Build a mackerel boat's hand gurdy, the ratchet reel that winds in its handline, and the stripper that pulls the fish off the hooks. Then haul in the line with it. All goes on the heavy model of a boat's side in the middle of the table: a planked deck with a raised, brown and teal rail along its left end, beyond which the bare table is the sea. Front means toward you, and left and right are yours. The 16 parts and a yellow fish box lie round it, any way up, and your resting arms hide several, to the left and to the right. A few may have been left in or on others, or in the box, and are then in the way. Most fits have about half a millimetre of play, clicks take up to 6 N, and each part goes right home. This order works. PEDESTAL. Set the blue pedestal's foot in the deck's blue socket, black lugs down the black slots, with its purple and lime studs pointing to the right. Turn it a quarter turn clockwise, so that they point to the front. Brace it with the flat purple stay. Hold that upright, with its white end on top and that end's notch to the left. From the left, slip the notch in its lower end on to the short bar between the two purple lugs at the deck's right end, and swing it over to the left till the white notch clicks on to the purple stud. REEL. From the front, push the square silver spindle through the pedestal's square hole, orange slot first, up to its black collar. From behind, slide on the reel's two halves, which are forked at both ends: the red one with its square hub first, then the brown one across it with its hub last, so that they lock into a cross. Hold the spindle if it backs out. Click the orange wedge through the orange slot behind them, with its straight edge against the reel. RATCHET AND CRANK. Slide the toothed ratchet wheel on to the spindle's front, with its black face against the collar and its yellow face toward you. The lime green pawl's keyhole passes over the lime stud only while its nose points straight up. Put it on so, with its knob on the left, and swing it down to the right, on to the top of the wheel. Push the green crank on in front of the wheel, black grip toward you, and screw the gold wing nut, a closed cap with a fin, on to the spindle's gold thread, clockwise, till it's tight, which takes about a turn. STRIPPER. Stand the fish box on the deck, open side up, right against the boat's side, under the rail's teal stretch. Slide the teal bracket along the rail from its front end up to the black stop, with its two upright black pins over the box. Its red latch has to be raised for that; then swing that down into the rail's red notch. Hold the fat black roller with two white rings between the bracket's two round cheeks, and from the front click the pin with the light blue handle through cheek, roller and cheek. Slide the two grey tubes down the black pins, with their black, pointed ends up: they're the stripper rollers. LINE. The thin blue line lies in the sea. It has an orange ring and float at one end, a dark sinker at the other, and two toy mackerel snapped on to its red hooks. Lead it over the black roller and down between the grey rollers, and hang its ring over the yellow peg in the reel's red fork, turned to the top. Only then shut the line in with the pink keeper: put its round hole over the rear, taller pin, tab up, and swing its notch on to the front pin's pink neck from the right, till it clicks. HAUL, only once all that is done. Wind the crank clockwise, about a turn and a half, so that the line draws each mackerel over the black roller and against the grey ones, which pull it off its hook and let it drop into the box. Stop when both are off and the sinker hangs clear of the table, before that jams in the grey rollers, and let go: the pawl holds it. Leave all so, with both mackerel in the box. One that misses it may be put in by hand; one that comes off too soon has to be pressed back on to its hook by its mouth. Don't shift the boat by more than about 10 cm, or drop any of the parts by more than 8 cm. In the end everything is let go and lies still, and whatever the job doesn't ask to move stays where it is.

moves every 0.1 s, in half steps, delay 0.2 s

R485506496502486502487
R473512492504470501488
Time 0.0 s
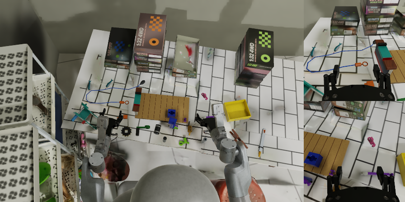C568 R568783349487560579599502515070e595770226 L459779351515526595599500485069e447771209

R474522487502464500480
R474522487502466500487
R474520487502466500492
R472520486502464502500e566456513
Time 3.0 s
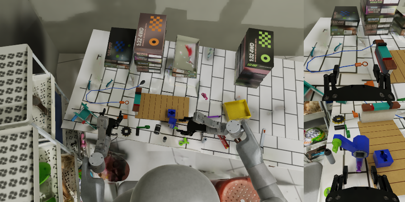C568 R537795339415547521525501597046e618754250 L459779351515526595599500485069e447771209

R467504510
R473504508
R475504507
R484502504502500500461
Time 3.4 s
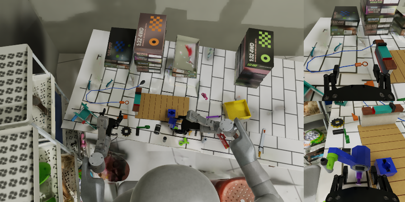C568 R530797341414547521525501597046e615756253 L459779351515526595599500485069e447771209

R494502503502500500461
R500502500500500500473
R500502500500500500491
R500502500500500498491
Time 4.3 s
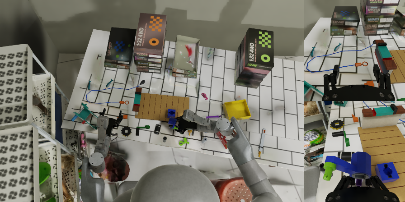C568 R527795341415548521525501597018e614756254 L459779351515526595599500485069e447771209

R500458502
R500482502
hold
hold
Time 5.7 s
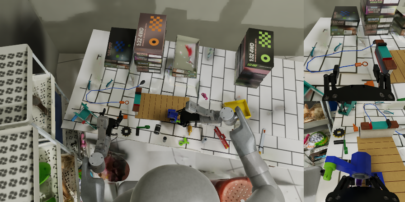C568 R528785347413547514516500599018e613753263 L459779351515526595599500485069e447771209

R499494536500488500490e487466556
R498494529500490500490e494464547
R503498524502492498490
R502498514
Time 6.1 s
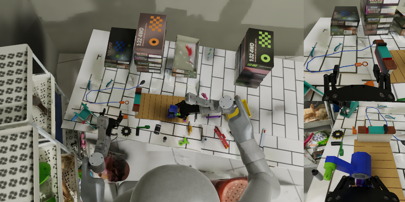C568 R527783353412546506507501600018e609749273 L459779351515526595599500485069e447771209

R497506506
R499514504500498500490e502484514
R499516506e500480518
R505518509500496498490
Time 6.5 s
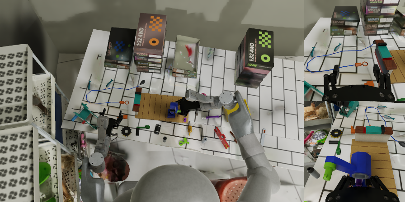C568 R527783356411546504504500600018e607746277 L459779351515526595599500485069e447771209

R503512506
R498506502
hold
hold
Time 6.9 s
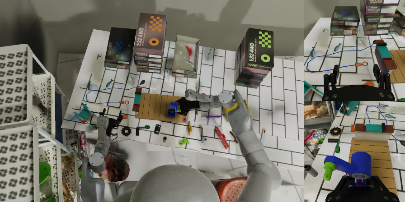C568 R528785357411546502502500600018e607743280 L459779351515526595599500485069e447771209

R498504498
R498504498
hold
hold
hold
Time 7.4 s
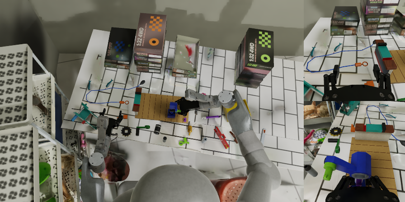C568 R528786357412547502502500600018e607744280 L459779351515526595599500485069e447771209

R502504500
R502510500
R502510500
R500510500e505488507
R500510500e507484507
R504508501
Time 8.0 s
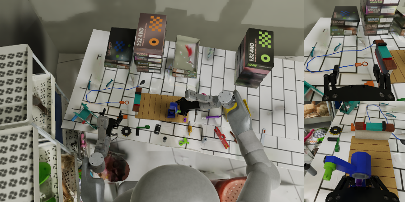C568 R528787357411546502502500600018e606743280 L459779351515526595599500485069e447771209

R506508501
R506508501
R506508501
R506508501
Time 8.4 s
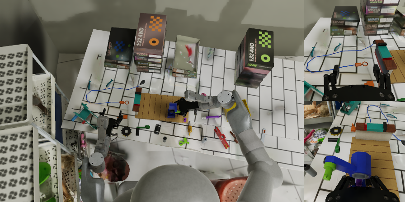C568 R527787357411546501501500600018e607742281 L459779351515526595599500485069e447771209

R506508501
R504506501
R504506499
R504506499
R504506499
R504506499
R504506499
R504506499
R504506499
R504500499497500496490
R506492499
R504492497
R500490500
R498492500
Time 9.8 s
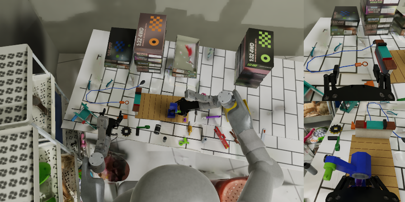C568 R528788357412548501502501600018e607741281 L459779351515526595599500485069e447771209

R498492500
R498492500
R498492500
R496494501
R496494501
R496496501
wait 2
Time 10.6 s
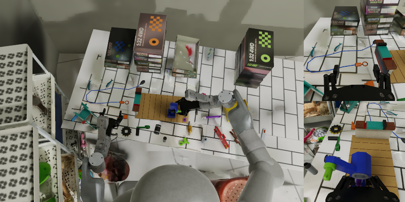C568 R528787357412548501502501600018e608741281 L459779351515526595599500485069e447771209

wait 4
R500502500
R500504500
R500508500
R500510500e506490503
R500512500e508486503
R506510501
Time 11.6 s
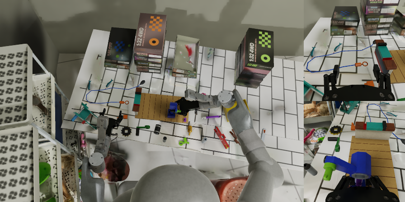C568 R528787357412547501502501600018e607741282 L459779351515526595599500485069e447771209

R506508501
R506508501
R506508501
R506508499
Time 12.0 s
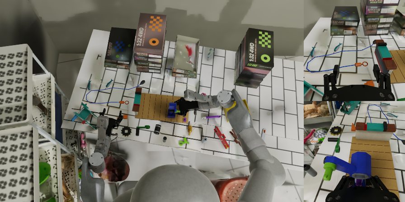C568 R527787358412547501501500600018e608739282 L459779351515526595599500485069e447771209

R506506499
R504506499
R502506498
R502506498
R502506498
R502506498
R502506498
R502506498
R502506498
R502506498
R502506498
R504498497
R504492497
R502492498
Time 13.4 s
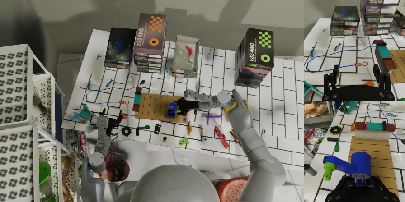C568 R528787358412547501502500600018e608739282 L459779351515526595599500485069e447771209

R498490500
R498492500
R498492500
R498492500
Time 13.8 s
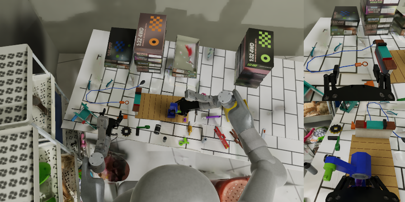C568 R529788357412548501502501600018e609739282 L459779351515526595599500485069e447771209

R498492500
R498492500
R496494501
R496494501
R496496501
R496498501
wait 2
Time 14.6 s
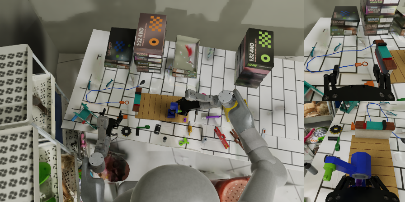C568 R528787357412548501502501600018e609739282 L459779351515526595599500485069e447771209

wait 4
R500504500
R500508500500502498490
R500510500e504490503
R499510496e505488505
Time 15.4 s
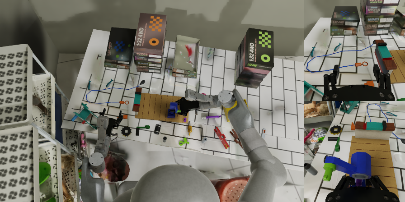C568 R528787358412547502502500600018e609739282 L459779351515526595599500485069e447771209

R504508499
R504508499
R504508499
R504506499
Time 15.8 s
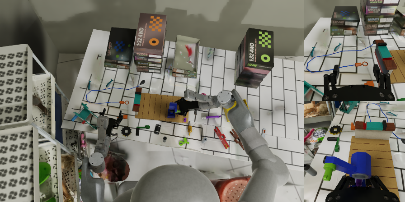C568 R527787358412547502502500600018e609737283 L459779351515526595599500485069e447771209

R504506499
R504506499
R502506500
R502504500
R502504500
R502504500
R502504500
R500504500
hold
R502504500
R502504500
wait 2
R502502502
R504502499
hold
R502498498
R502498498
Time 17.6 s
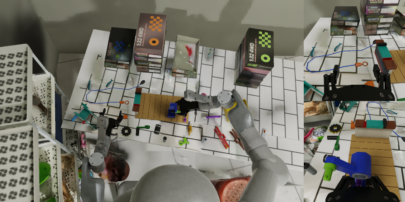C568 R528788357412548502502501600018e609737283 L459779351515526595599500485069e447771209

R500498498e506486503
R498498498e507484505
R498496498
R496496501
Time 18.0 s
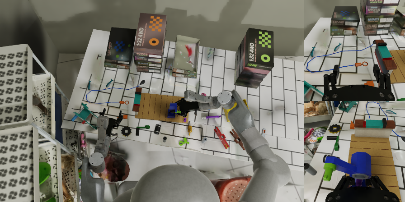C568 R528789357412548502503501600018e610737283 L459779351515526595599500485069e447771209

R498496502
R501496504
R501494504
R503494504
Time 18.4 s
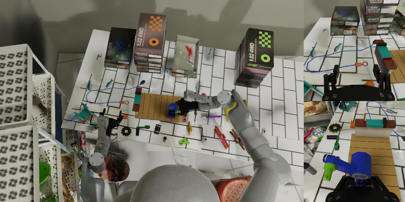C568 R528789357413549502503501600018e610736283 L459779351515526595599500485069e447771209

R502494502
R504494499e508486503
R502496500e506486503
R500498500
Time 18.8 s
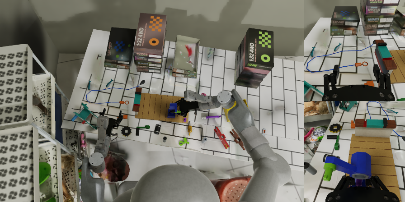C568 R528789357412548502503501600018e610735284 L459779351515526595599500485069e447771209

hold
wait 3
R500506500
R500514500
R500514500
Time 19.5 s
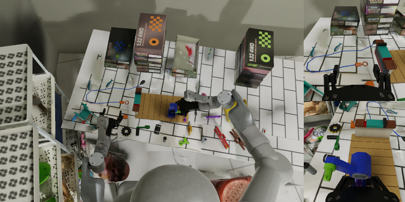C568 R528789357412548502502501600018e611734284 L459779351515526595599500485069e447771209

R500514500
R500514500
R500516500502500498490
R500516500
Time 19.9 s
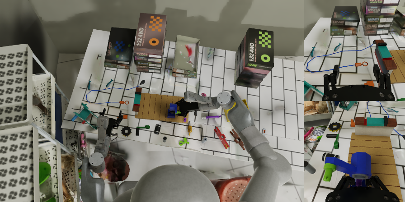C568 R528791357412548502502501600018e610735284 L459779351515526595599500485069e447771209

R500516500
R500512502
R500508502e497494506
R500504502e499492506
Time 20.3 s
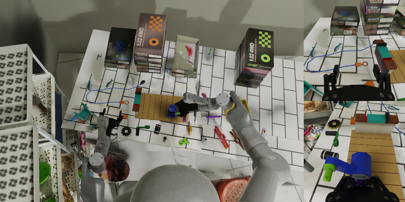C568 R528794357413549502502500600018e609735284 L459779351515526595599500485069e447771209

R500504500
R500504500
R500504500
R500504500
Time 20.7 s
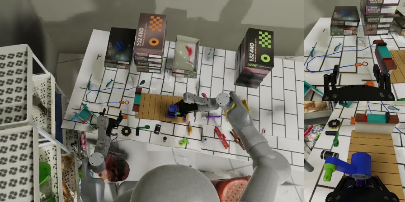C568 R528794357413549502502500600018e609735285 L459779351515526595599500485069e447771209

R500504500
R500504502
R500504502
R500504500
R500504500
R500504500
R500504502
R500504502500514500490
R502502502500530498490
R502504502500536500490
R502504502500536500490
R502504502500536500490
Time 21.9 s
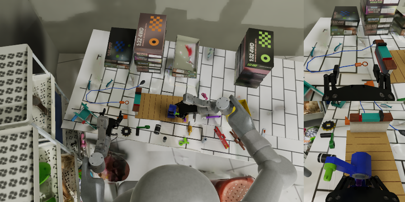C568 R528794358414549513515500599018e614735280 L459779351515526595599500485069e447771209

R502504502500536500490
R504504501500538500490
R504504501500538498490
R504504499500536498490
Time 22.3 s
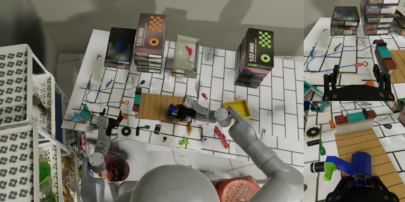C568 R528794358420549534540500592018e621736272 L459779351515526595599500485069e447771209

R504504499500534500490
R504504499500536500490
R504504499500536500490
R502504500500536500490e491534475
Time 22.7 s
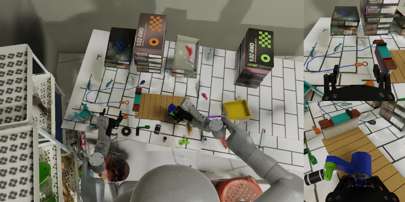C568 R528794359431549554562500578018e624738266 L459779351515526595599500485069e447771209

R502504500498536500490e485538478
R504504499498536500490
R502504500500534500490
R502504500500534500490
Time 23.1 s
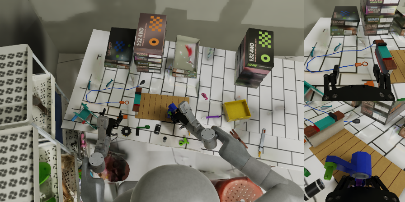C568 R529794359448549570580500560018e622744262 L459779351515526595599500485069e447771209

R502504500498536500490
R502504500498536500490
R502504498498536500490
R502502498498536500490
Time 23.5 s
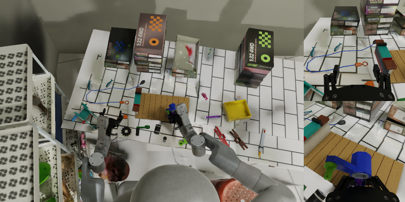C568 R529794359467549581593499538018e616751260 L459779351515526595599500485069e447771209

R502502498500536500490
R502502500500534500490e434546491
R502502500500534502490e428544487
R502504500498536502490
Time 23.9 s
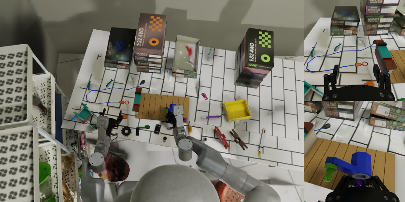C568 R530794359489549587599499513018e605760260 L459779351515526595599500485069e447771209

R502502500498538502490
R500502500500522500490
R500502500500508500490e476512489
Re490508489
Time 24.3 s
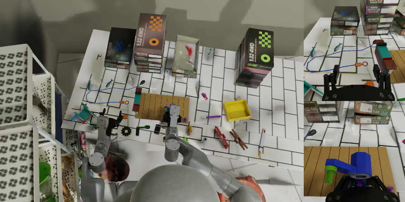C568 R530794359509549587599499490018e592766259 L459779351515526595599500485069e447771209

hold
hold
hold
R502502502500500500517
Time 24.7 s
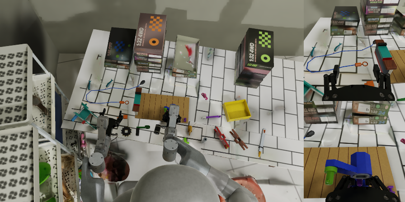C568 R530794359511548587599499488018e589768258 L459779351515526595599500485069e447771209

R502502502500500500517
R500492484500484500513
R495478466500468502500e557494460
R506474455500462500500e576484451
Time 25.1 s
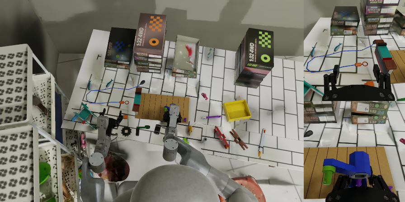C568 R530794359510549587599499489032e591767257 L459779351515526595599500485069e447771209

R513474450500464500500
R531482464497466494495
R545488476495466491494
R561494492494468487500
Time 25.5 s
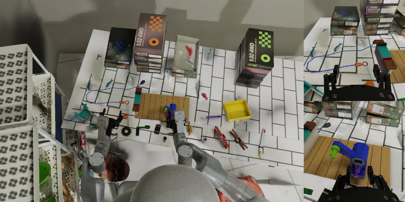C568 R531790350487549586599499515032e606762250 L459779351515526595599500485069e447771209

R569498503492468485500
R572500507492470483500
R574498508494470483500
R574502508492470483500
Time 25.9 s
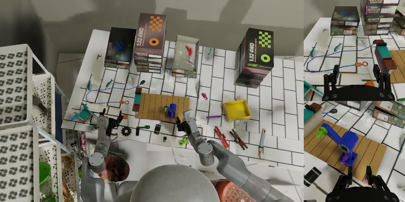C568 R542790348471556577592494539028e624749248 L459779351515526595599500485069e447771209

R578502510492470483500
R576500510492470483500
R576502508492470483500
R574502508492470483500
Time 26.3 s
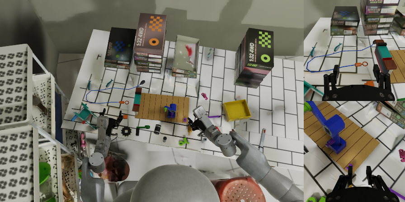C568 R555791348461565565579488560028e634734248 L459779351515526595599500485069e447771209

R574502508492470483500
R572500509492470483500
R570502509492470485500
R570502509492470485500
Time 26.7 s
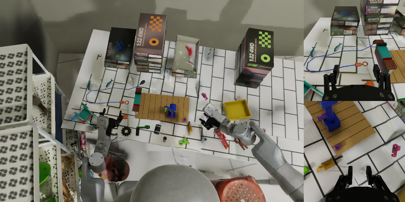C568 R569793349455574550561485577028e637725249 L459779351515526595599500485069e447771209

R570502509492470485500
R566500509492470485500
R564502510490470485500
R564502510490470485500
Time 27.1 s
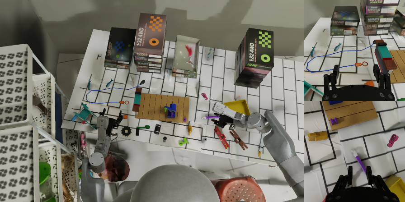C568 R583794349454582534540485590028e637722253 L459779351515526595599500485069e447771209

R564502510492468485500
R564502508492468485500
R564502508490470487500
R558500508490472487500
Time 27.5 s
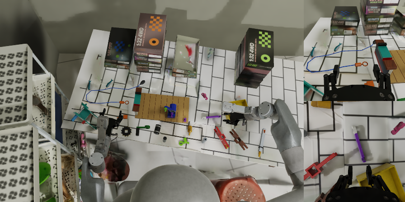C568 R597795349457589517517489598028e634722260 L459779351515526595599500485069e447771209

R548500510492476489500
R535500507495482491500
R521500505497490494500
R519498504497490494500
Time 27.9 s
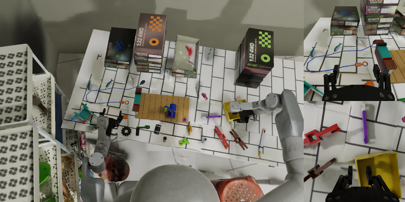C568 R608796350463593504497495600028e630721269 L459779351515526595599500485069e447771209

R518498502497488494500
R521498503497490494500
R517498504497492496500
R516500502497492496500
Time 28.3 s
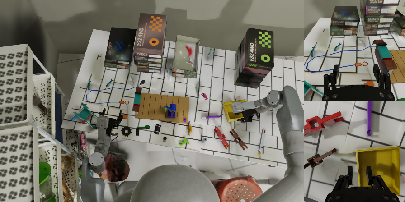C568 R612797350466594500490497599028e629717273 L459779351515526595599500485069e447771209

R514498502497492494500
R514498502497492494500
R512498502497494496500
R508500501
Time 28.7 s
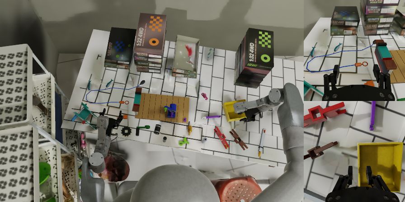C568 R616797351468595496484499599028e627714277 L459779351515526595599500485069e447771209

hold
hold
hold
R496520501
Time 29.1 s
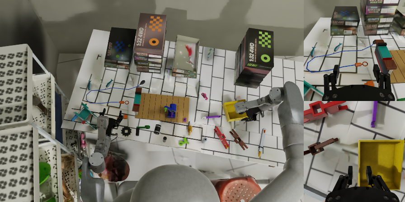C568 R617797351470595495483500599028e625713279 L459779351515526595599500485069e447771209

R494542499
R495548495
R499542494
R500524498498498498472
R499512496498498498472e493490509
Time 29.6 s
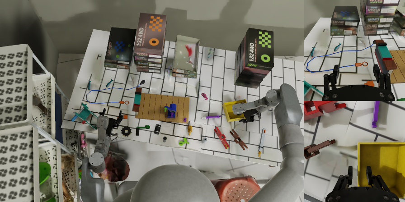C568 R616803351469595495483499599028e624715280 L459779351515526595599500485069e447771209

R499474494500500500483e513468494
R505442489
R503424490
R501424490
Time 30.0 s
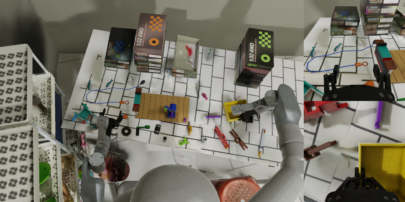C568 R616802350470595494482501598003e624713280 L459779351515526595599500485069e447771209

R501452496
R500480502e504484497
hold
hold
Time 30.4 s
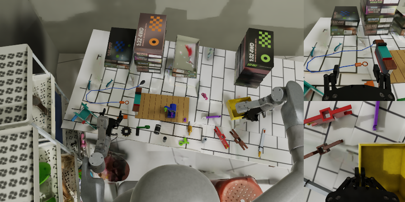C568 R616791348470595495483500598003e629707276 L459779351515526595599500485069e447771209

hold
hold
hold
hold
